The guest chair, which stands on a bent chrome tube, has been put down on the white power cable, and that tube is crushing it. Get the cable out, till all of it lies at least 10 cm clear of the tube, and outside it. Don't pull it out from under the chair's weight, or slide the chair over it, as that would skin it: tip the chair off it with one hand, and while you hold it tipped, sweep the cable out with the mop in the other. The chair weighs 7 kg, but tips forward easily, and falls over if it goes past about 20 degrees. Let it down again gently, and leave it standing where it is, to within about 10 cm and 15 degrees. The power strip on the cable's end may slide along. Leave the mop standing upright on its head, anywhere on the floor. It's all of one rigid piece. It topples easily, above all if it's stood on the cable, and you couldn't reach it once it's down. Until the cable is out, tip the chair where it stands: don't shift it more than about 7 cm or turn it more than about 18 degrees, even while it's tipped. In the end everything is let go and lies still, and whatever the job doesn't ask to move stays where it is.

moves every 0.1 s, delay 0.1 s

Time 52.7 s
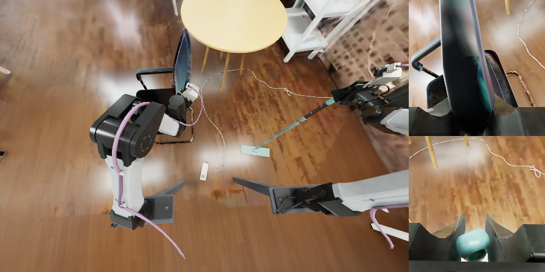C574 R661612343504533594600495498022 L475635351508522597585549482016

R492524501492498495490 L503499506501501497490
R492524502492497495490 L503499506501501497490
R492525503492497496490 L503499506501501497490
R491524501493497496490 L502499506501501497490
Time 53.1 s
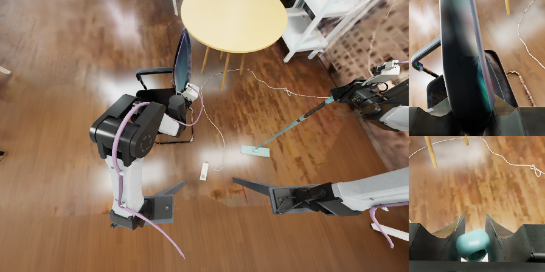C574 R661612346504534594600495497022 L475635351508522597585549482016

R490524498493497495490 L502499506501501497490
R490524497493497495490 L503499506501501497490
R490524496493497495490 L503499506501501497490
R490524496493497496490 L503499506501501497490
R490524496493497496490 L503499506501501497490
R490524496493497496490 L503499506501501497490
R490524496493497496490 L502499506501501497490
R496524496493497496490 L502499506501501497490
R501524496493497496490 L503499506501501497490
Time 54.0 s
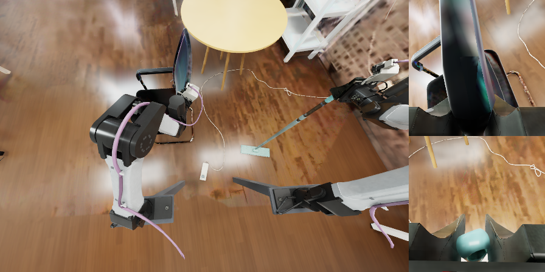C574 R661612347504534594600495497022 L475635351508522597585549482016

R506524495493497495490 L503499506501501497490
R509523493493497495490 L503499506501501497490
R505523493493497495490 L503499506501501497490
R501522492494497495490 L503499506501501497490
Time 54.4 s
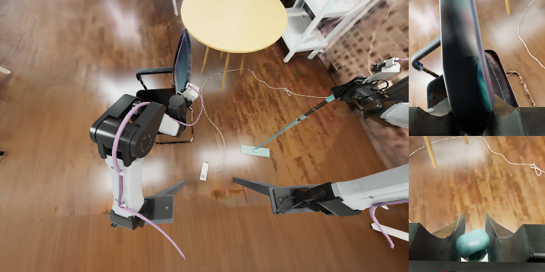C574 R663613348504535594600496497022 L475635351508522597585549482016

R498522493494496495540 L503499506501501497540
R497522493494496495540 L503499506501501497540
R498519494495496494540 L502500505501501497540
R501499498500496490527 L500508498499501498519
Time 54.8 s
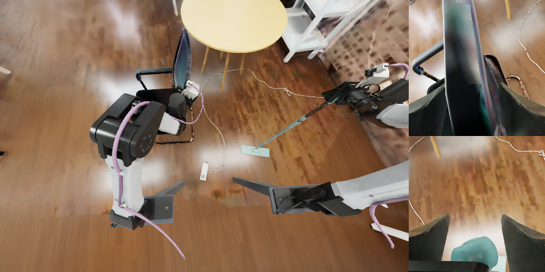C574 R663621346502542591600500497062 L476633353509519598586548483057

R503491501501497490522 L499510497498501499513
R503491501501497492509 L498507497
R503489502502498493500 L497502498
R502490502502499495500 L497501498
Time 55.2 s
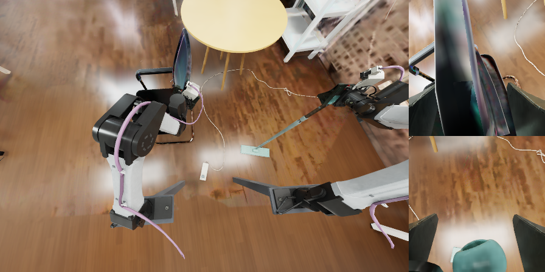C574 R663622345502543590600495500086 L476635353510520597586547481073

R501490502502500497500 L497502498
R501488496 L498500492
R500486492 L497500486
R500480483 L497497473
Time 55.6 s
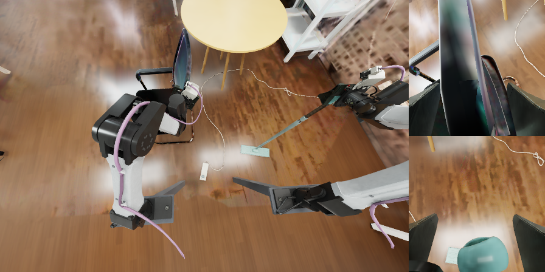C574 R663621345502542591600492501086 L475635352510520597587547482073

R500477475 L498488465
R500473472 L500476463
R499473475 L502465469504499499500
R497476480 L505466474505499499500
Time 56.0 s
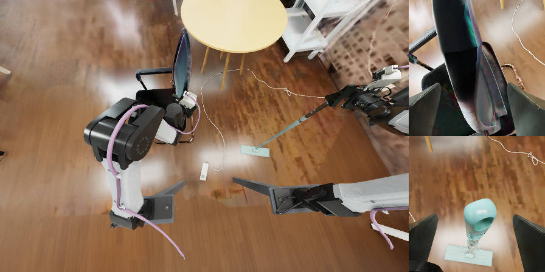C574 R663613337504541591600491499086 L473637340511524596586547479073

R497483483 L503473479504499499500
R497487486 L501478481
R497489489 L501478484
R497490491 L502477488503498500500
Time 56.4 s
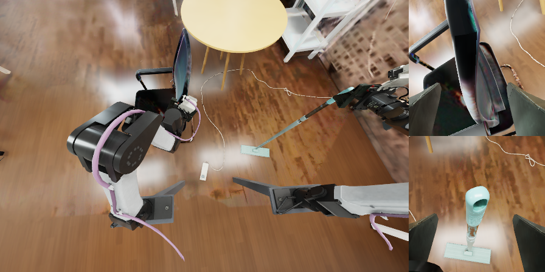C574 R663606332505541591600490500086 L474632333511523597586546479073

R497492492 L503478490503498499500
R497493492 L502480491503498499500
R498495492 L501482490503498500500
R498494493 L502482490
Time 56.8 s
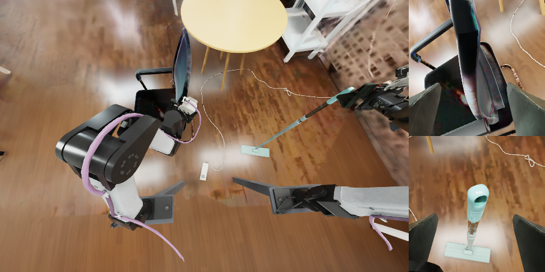C574 R662603330504541591599490500086 L474630330511523597586546479073

R498494493 L502481491503499500500
R498497495 L502482494503499499500
R498499496 L501483496503499499500
R498502497 L501486497
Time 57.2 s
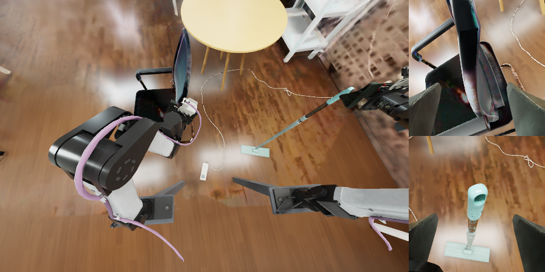C574 R662600329504540591599490500086 L475629328511523597586547480073

R499502497 L501486497
R499502497 L501486498
R499502497 L501486497
R499501498 L501489499
R499501499 L501494499
